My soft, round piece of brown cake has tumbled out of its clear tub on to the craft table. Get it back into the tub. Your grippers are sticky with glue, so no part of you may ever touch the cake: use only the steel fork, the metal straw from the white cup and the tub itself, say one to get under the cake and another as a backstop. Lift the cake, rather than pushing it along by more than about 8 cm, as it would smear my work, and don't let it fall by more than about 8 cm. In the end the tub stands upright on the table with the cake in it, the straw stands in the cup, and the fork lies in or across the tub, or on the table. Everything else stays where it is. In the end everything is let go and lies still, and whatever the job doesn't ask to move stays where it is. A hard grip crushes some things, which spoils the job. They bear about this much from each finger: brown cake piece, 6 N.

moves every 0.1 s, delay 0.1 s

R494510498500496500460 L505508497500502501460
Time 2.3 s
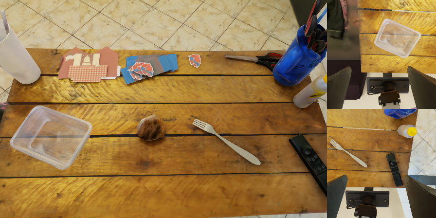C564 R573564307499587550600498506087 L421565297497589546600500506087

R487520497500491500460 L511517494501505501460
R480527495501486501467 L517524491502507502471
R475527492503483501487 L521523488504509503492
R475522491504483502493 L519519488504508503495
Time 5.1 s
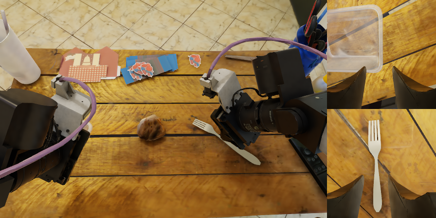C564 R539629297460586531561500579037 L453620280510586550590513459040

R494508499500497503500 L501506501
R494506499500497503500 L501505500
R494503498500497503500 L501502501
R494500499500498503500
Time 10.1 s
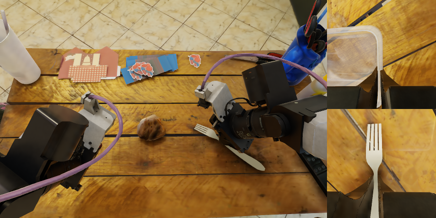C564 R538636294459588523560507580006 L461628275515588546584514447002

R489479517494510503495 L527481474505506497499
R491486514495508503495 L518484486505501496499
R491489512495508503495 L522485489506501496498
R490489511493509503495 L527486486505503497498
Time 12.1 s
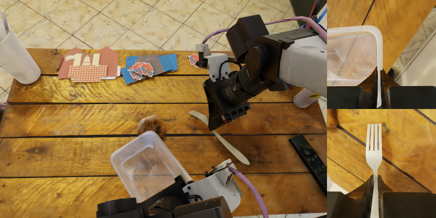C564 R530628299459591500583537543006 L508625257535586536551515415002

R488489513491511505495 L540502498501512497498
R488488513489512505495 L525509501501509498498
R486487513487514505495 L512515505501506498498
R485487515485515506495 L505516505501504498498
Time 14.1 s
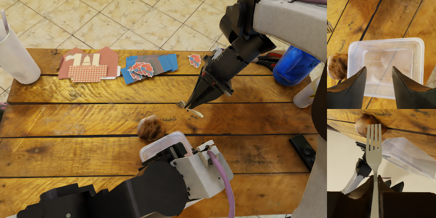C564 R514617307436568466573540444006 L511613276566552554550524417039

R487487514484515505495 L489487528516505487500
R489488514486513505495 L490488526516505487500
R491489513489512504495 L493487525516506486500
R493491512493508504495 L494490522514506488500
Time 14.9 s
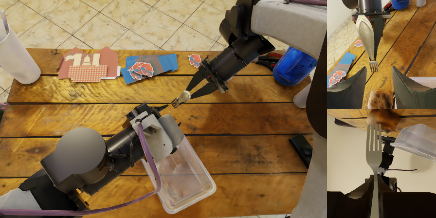C564 R511614309429561464562531428006 L507603297578507563558533425039

R498496509499502502495 L498501504505504496500
R498497507 L498503503504504497500
R499497504 L498503501503503497500
R499499502 L497503501502503497500
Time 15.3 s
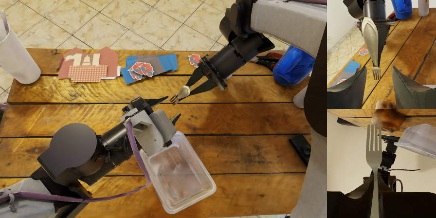C564 R510614311427559465561531427006 L507602300579499561558534426039

L497501501502502497500
L497501502502502497500
L498501500501502497500
L498502498
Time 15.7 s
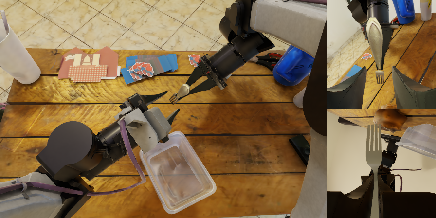C564 R510614311427559465560531427006 L507601303579494561559535427039

L499502497
L499501496
L498501496
L498500496
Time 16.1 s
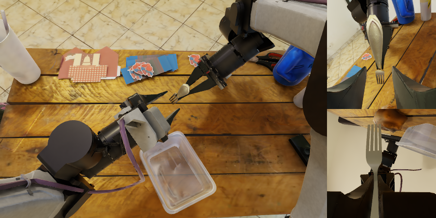C564 R510613311427559465560531427006 L507601302580494560558535426039

L498501497
L499499498
hold
hold
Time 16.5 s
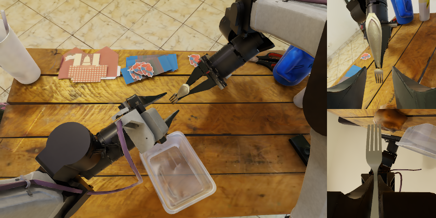C564 R510614311427559465560531427006 L507602302580494559558534426039

hold
L500498500
L500498500
L500498500
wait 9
L503497504501500499500
L506495507501500498500
L508496509500500497500
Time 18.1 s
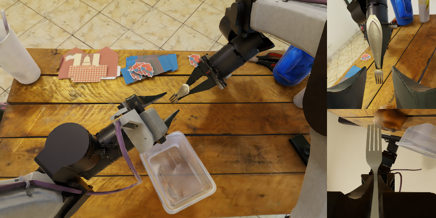C564 R510614311427559465560531427006 L507601302580492559558534426039

L509497510499500497500
L510499511
L511499511
L511499511
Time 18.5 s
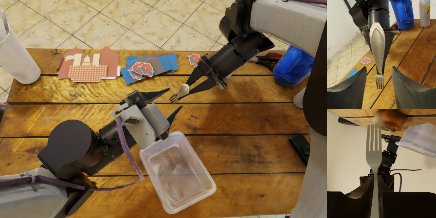C564 R510614311427559465560531427006 L508599304580490559559532426039

L511501510
L510503507498501500486
L508504505498501500486
L507504504498501500492
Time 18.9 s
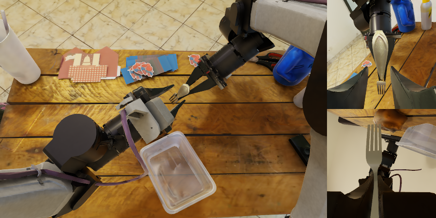C564 R510614311427559465560531427006 L510598305580489559559532426026

L506504504
L506503504
L506503504
L505503503499500501474
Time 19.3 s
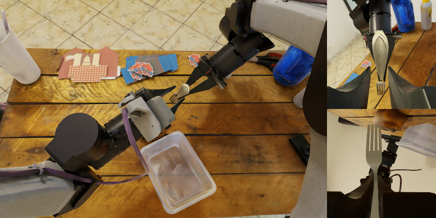C564 R510614311427559465560531427006 L510599306580489559559531426026

L503502501499500501474
L500501502500499501487
L499501502500499500487
L499501502500499500487
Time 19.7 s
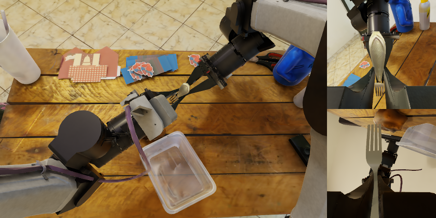C564 R510614312427559465560531426006 L511599306581490558558531425013

L500501502
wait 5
R500499499500500501531
R500499499500500501531
R500499499500500501522
L500497498
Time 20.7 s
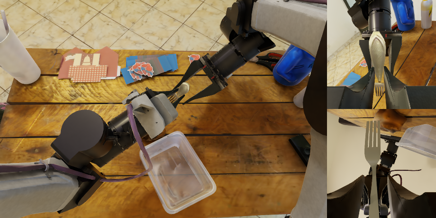C564 R511614312427559466560531427036 L511600307580491560559530425013

L501497498
L501497498
L501497498
R503496501 L498498495
R507493503 L495498493
R513489506 L489497501496495500490
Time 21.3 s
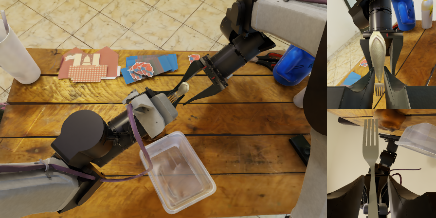C564 R511613310428558463561529426036 L511600307580491560559530426013

R518487511503501500500 L483496509491490500490
R521491503505503497500 L481493519487485499490
R521496491505504494500 L481487528486482496490
R520497477505505491500 L482481533487480494490
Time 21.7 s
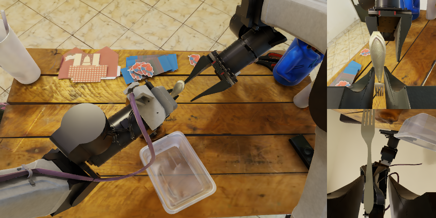C564 R516610310427559465559529425036 L507602310574504568565524428013

R519494472505506489500 L481480534487479494490
R519495471504507487500 L481482533486478494490
R519498471503508486500 L480481533486478494490
R518502470502508486500 L480481532487478494490
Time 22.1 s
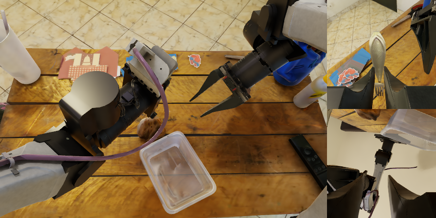C564 R520608299431566471558527423036 L503601319559518579578512439013

R516504470502509486500 L480481531488478494490
R514506470502509486500 L481485528488478494490
R513507470502509486500 L481490527487477494490
R510509470501509486500 L481498525485477495490
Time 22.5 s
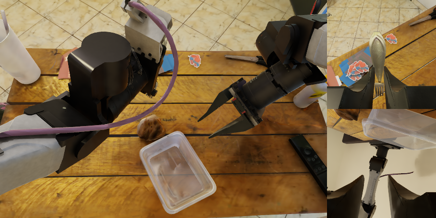C564 R524609288436574478555523420036 L499597327543530585589503455013

R507511470501509486500 L480504523484477496490
R504514470501509486500 L480506521485477496490
R502515470501509486500 L481506520486477495490
R500516471501509486500 L481509517486477496490
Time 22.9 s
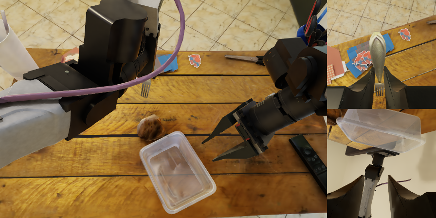C564 R524611277443581484552520417036 L494599333525547585596497474013

R499517472501510486500 L480511515486477496490
R498518472501510486500 L480514513486477496490
R499518473501511486500 L481515511487477496490
R499518477501511487500 L481517509487477496490
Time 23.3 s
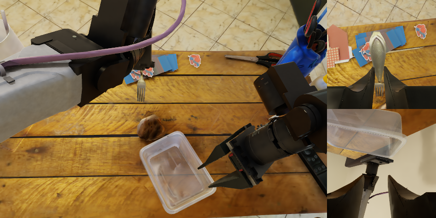C564 R522615266452587488551516415036 L488604335508562578600494494013

R500517480501512487500 L481519507487477497490
R501515487501511489500 L481520506487477497490
R502513492501511490500 L481521506487477497490
R503511499501509493500 L482521505487478497490
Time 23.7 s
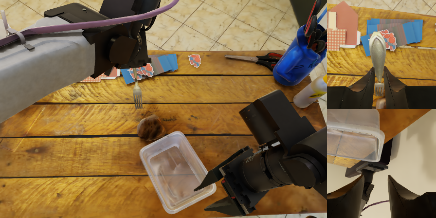C564 R521619258459590490548512413036 L483610335493575565599495515013

R504508503501507494500 L484520505489479498490
R504506505502505496500 L487516505492482498490
R503505505503504496500 L489513504494485498490
R503505504503503497500 L489511504495487499490
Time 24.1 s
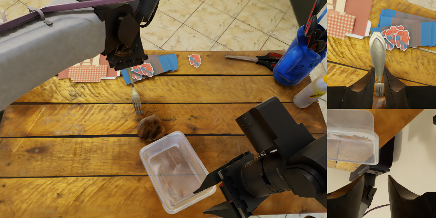C564 R521620258460591491544510411036 L480615335485583554595497531013

R503505504503503497500 L490511503495488500490
R503504503502502498500 L491512502495489500490
R502502502 L492511502496492500490
L491510502496492500490
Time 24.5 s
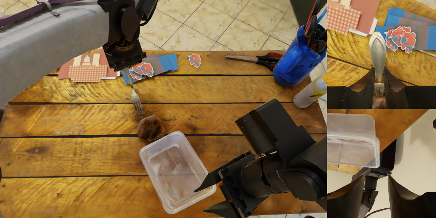C564 R522621258462592494542511410036 L478617335481586548592499539013

L491510502495492500490
L492510501495492500490
L494509501497494500490
L496507501498496500490
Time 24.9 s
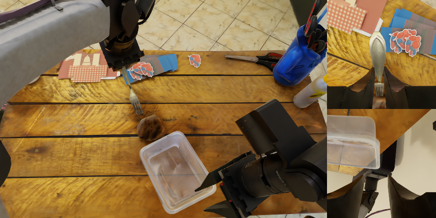C564 R522621259462592494542512410036 L476619336478587544590500544013

L497506501498497500490
L497506501498497500490
L496506500498497500490
L497506500
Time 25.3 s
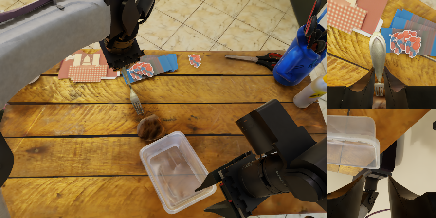C564 R522621259462592494542512410036 L476619336478587543589501545013

L498503500
L499502499
hold
hold
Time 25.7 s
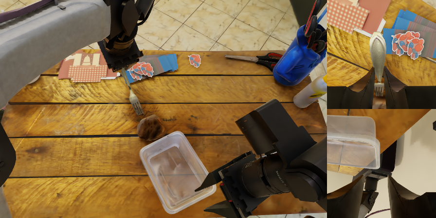C564 R522621259462592494542512410036 L476620336477588542588501547013

hold
R497510499
R494518497
R495517495
R496515495498502498500
R496514497
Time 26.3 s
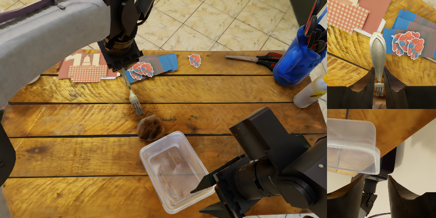C564 R520625258461592496543515411036 L476620336477588542588501547013

R496515497498502499500
R498511497498502498500
R499509497497502498500
R498509498
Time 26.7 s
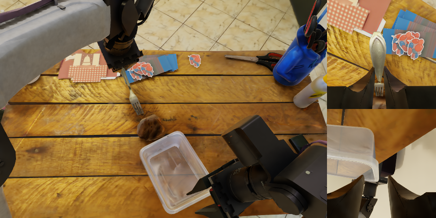C564 R518629258461592496542514411036 L476620336477588542588501547013

R497510499
R497510498
R498509498
R499508498
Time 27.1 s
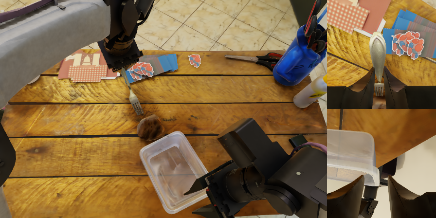C564 R517631258461592496542514410036 L476620336477588542588501547013

R500506498499500499486
R500504498499500499486
R501502498499500499492
R500502498
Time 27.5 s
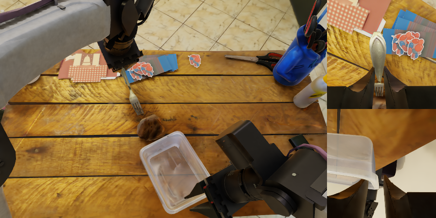C564 R517632258461592496542514410023 L476620336477588542588501547013

R500502498
R500502498
R500501499499500499478
R500501500499500499478
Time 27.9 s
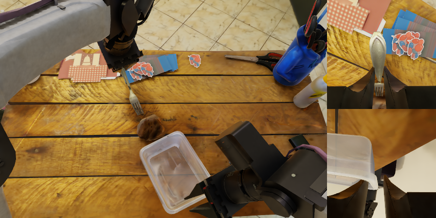C564 R517633257461592495542513410009 L476620336477588542588501547013

R500500500499500499492
hold
hold
hold
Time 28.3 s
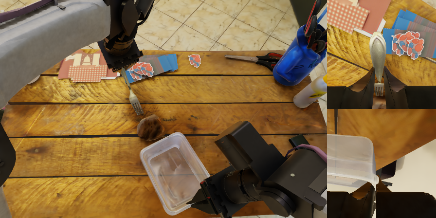C564 R517633257461592495542513410002 L476620336477588542588501547013

hold
hold
hold
hold
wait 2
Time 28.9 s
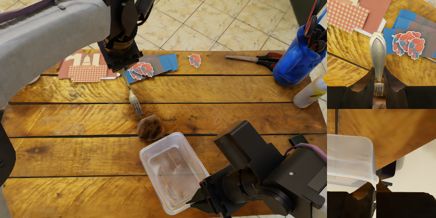C564 R517633257461592495542513410002 L476620336477588542588501547013

R499499503 L501504500
R498499504 L503508499501500499490
R497498506501500501499 L504510499
R497498506 L504510498
R498498506 L505507500
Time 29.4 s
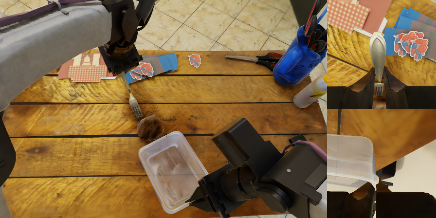C564 R516632258462592494542512410002 L475624335477588542588501547013

R497498507 L505506500
R496497508502500501499 L505506500
R496497508 L505508500
R494497512 L504506499
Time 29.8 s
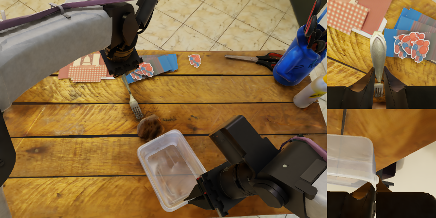C564 R516632259462592494543512410002 L475625336477588542588500547013

R493498516 L504504499
R492498518 L504504499
R493498519 L504504499
R493498520 L504504499
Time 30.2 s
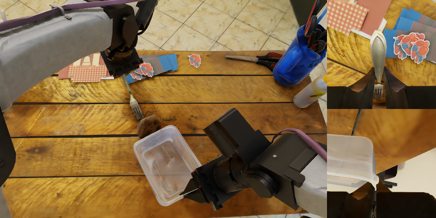C564 R513632263462592494543512411002 L475626336477588543588500547013

R493498520 L504504499
R493498520 L503503499
R493498520 L502503499
R493498521 L502503499
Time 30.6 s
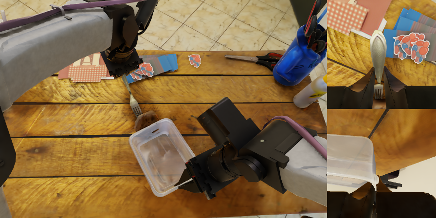C564 R510632267462592494544512411002 L475626336477588543588500547013

R494498521 L502503499
R494498521 L502502499
R494498521502501502499 L502502499
R495498519502501502499 L501502499
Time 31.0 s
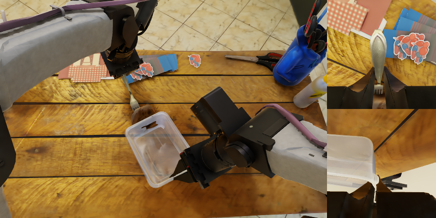C564 R508632272462592494544512411002 L476626336477588543588500547013

R496498516 L501502499
R498498512 L501502499
R499498509 L501501499
R502499503
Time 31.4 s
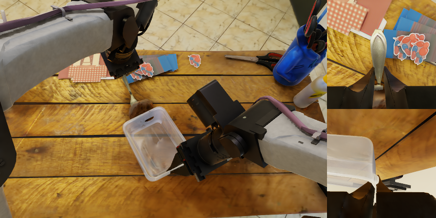C564 R507632274462592494544512411002 L476627336477588542588500548013

R504499500
R506499497
R506499496
R507500494
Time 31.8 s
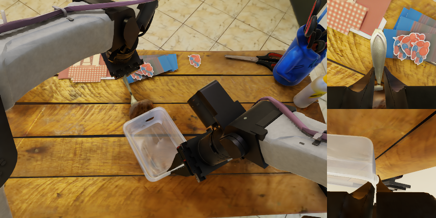C564 R507632273462592494544512411002 L476627335477588542588500547013

R507501494
R507501493
R506501495
R504502496
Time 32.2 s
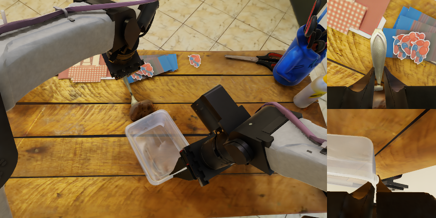C564 R508633272462592495544513411002 L476627335478588542588500547013

R504503497
R504502497
R504502497
R504502497
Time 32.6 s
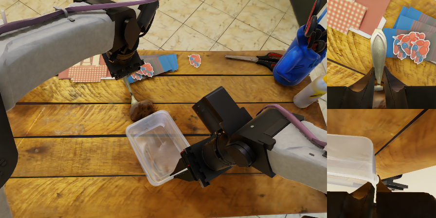C564 R508633272462592495543513411002 L476627335478588542588500547013

R504502497
R503502497
R503502498
R503502498
R502502498
